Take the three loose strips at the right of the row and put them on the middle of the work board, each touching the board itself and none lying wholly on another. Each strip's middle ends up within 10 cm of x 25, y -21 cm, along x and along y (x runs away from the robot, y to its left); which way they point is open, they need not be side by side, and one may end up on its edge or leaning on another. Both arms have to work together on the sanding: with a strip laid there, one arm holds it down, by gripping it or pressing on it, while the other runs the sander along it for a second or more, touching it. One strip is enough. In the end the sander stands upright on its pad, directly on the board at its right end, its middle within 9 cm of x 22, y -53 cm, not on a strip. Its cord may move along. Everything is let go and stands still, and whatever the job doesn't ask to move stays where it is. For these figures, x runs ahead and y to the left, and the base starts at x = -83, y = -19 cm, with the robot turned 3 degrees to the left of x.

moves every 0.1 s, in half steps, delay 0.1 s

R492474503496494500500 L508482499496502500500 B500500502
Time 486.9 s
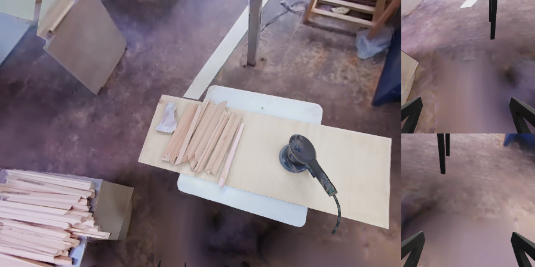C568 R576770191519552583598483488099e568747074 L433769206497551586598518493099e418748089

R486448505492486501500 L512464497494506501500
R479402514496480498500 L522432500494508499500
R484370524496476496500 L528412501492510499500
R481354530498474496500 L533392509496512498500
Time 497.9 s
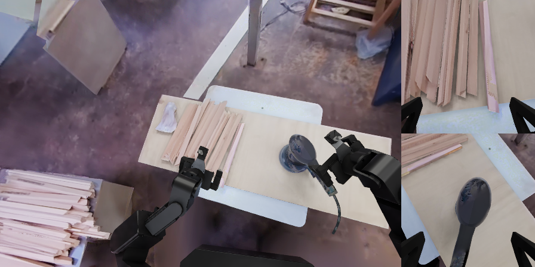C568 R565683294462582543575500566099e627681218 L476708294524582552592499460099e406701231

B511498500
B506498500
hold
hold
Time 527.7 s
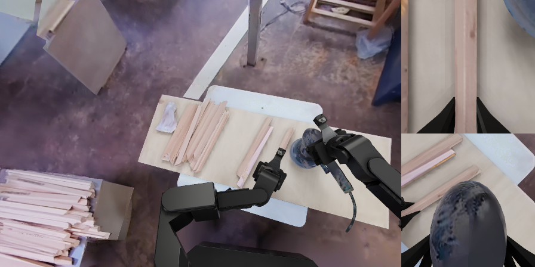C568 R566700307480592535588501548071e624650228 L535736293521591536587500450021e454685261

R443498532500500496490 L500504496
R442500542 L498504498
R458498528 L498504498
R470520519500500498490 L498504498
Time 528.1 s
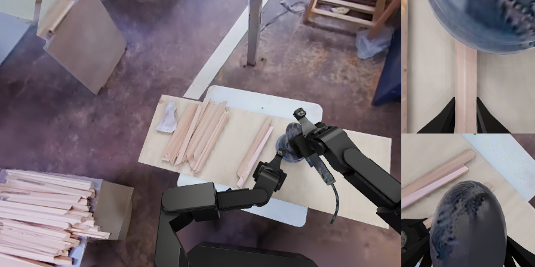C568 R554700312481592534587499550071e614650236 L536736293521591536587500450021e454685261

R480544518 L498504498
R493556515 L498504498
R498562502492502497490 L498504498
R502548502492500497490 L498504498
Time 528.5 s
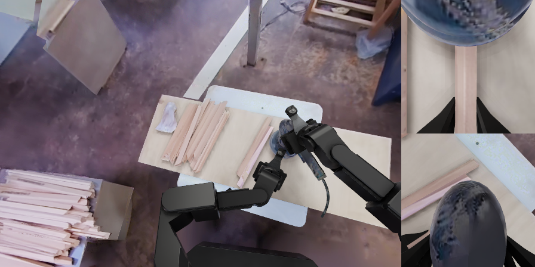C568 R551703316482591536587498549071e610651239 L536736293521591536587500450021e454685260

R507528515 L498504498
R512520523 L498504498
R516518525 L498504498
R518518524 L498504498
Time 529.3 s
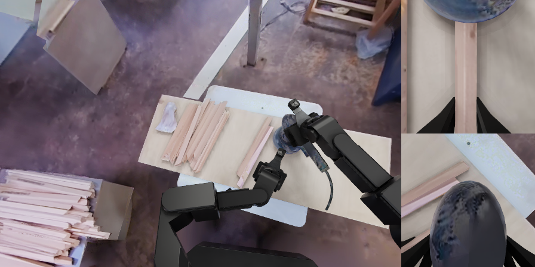C568 R555706323482592535587498550071e606652242 L536736293521591536587500450021e454685260

R516518525 L498504498
R518518524e485518509 L498504498
R518518524e485518509 L498504498
R514518523 L498504498
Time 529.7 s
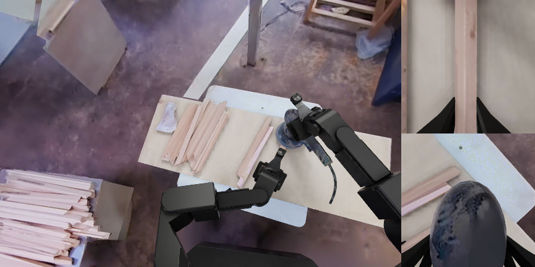C568 R558706328483592535586497550071e604652243 L536736293521591536587500450021e454685260

R510518521 L498504498
R510518521 L498504498
R512518523 L498504498
R505518506492502503490 L498504498
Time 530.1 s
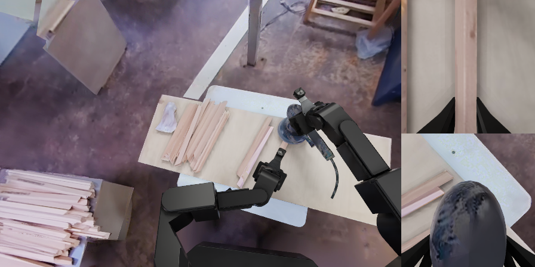C568 R560706333482592535586498550071e601653245 L536736293521591536587500450021e454685260

R497518488486502505490 L498504498
R490518475488500505490 L498504498
R485518473 L498504498
R477518468 L498504498
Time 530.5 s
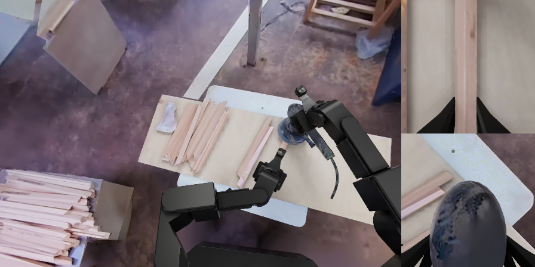C568 R560706333481593532587501548071e600653245 L536736293521591536587500450021e454685260

R481518466 L498504498
R485520465 L498504498
R487520465 L498504498
R485520465 L498504498
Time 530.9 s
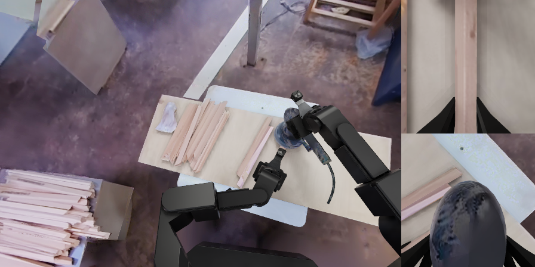C568 R557705328480593532587501549071e603653244 L536736293521591536587500450021e454685260

R483520465 L498504498
R483520465 L498504498
R483522463 L498504498
R487522465 L498504498
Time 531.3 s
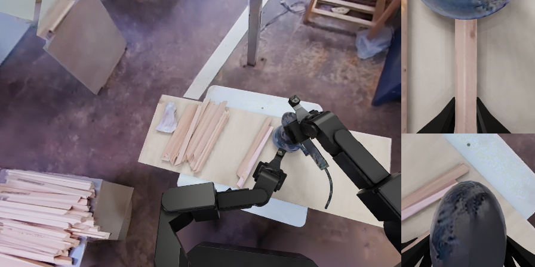C568 R554705324480593532587501549071e605653242 L536736293521591536587500450021e454685260

R489522469 L498504498
R489522473 L498504498
R492522475 L498504498
R491522473 L498504498
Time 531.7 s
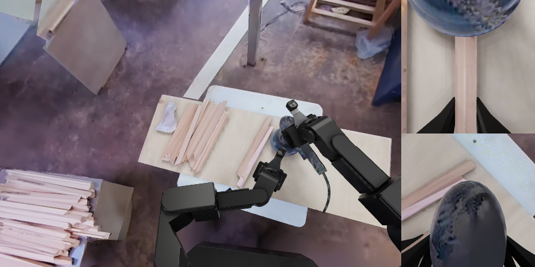C568 R552705321480593532587501549071e607654241 L536736293521591536587500450021e454685260

R491522473 L498504498
R494522476 L498504498
R496522482 L498504498
R501522488e502500500 L498504498
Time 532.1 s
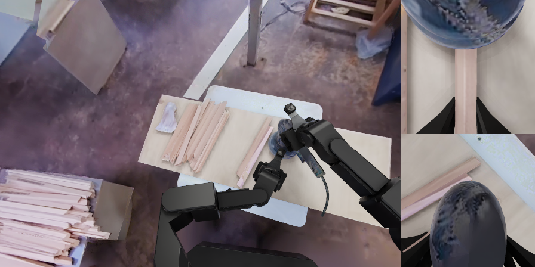C568 R550705318480593532587502550071e608654241 L536736293521591536587500450021e454685260

R503522490e502500500 L498504498
R503522490496500496490 L498504498
R503522490 L498504498
R501520490 L498504498
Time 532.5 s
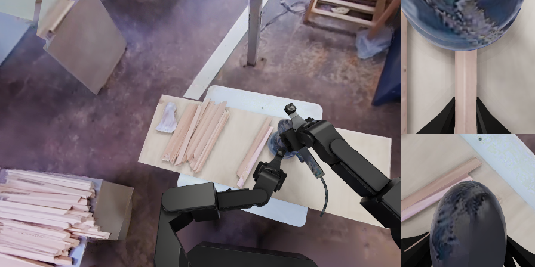C568 R550705318479592532587502549071e608653241 L536736293521591536587500450021e454685260

R503520492 L498504498
R503518494 L498504498
R501516494 L498504498
R502514496 L498504498
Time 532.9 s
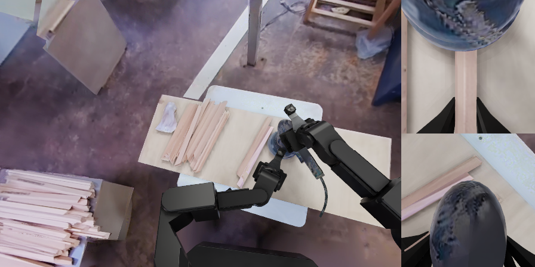C568 R550705318480593532587502550071e608653241 L536736293521591536587500450021e454685260

R502512496 L498504498
R502512496 L498504498
R500510496 L498504498
R500508498 L498504498
R500506498 L498504498
R500506498 L498504498
R500506498 L498504498
R502476498 L498504498
R504446498 L498504498
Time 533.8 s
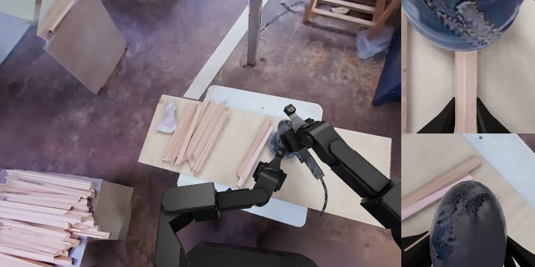C568 R550706317480593531587502549071e608653241 L536736293521591536587500450021e454685260

R504444500 L498504498
R528446499 L498504498
R554444495508500503490 L498504498
R577440491510502501490 L498504498
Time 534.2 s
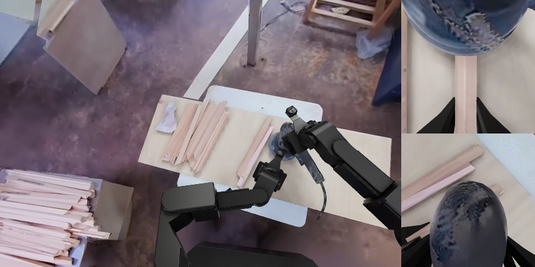C568 R553706314481595526586504551070e610652239 L536736293521591536587500450021e454685260

R559440505512504501490 L498504498
R551436505514504503490 L498504498
R546434502516498505490 L498504498
R552432497516496505490 L498504498
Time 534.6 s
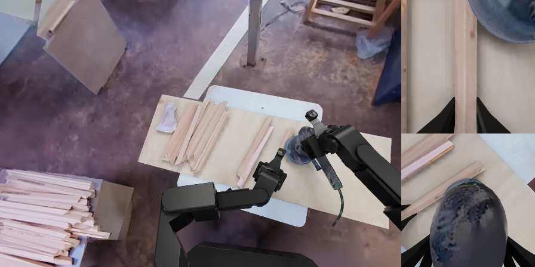C568 R567707309482595524587504549070e619652233 L536736293521591536587500450021e454685261

R547432506516502505490 L498504498
R555432507516504503490 L496502498
R553432503516500503490e533470461 L498498498
R560432498516500505490e536470455 L498496498
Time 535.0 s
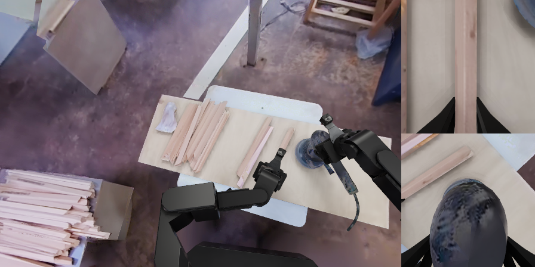C568 R578707306482595524587504550070e626651226 L536736293521591536587500450021e454685261

R549430508516502503490 L498496498
R553424511518504502490 L498496498
R555428507518500502490 L498496498
R565428506518502502490 L498496498
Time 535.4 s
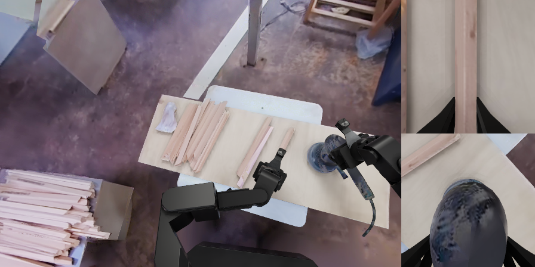C568 R588707301481595524586504551070e631650220 L536736293521591536587500450021e454685261

R557428511516506503490 L498496498
R559428511516506503490 L498496498
R561428510518502502490 L498496498
R567428508518502502490 L498496498
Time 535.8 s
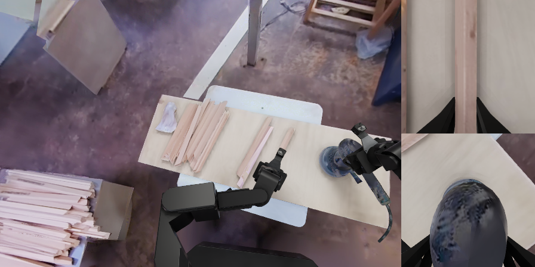C568 R598707297481595524586504551070e636650213 L536736293521591536587500450021e454685261

R558428517518508502490 L498496498
R540448522518508500490 L498496498
R518464524518502500490 L498496498
R506468524516500503490 L498496498
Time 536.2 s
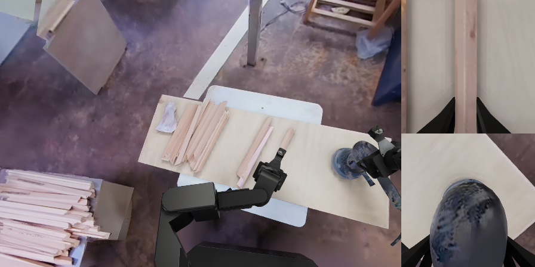C568 R608707295482595526587503550070e639650209 L536736293521591536587500450021e454685261

R502476522512502503490 L498496498
R504484520510502503490 L498496498
R504490518510502501490 L498496498
R505496516508502499490 L498496498
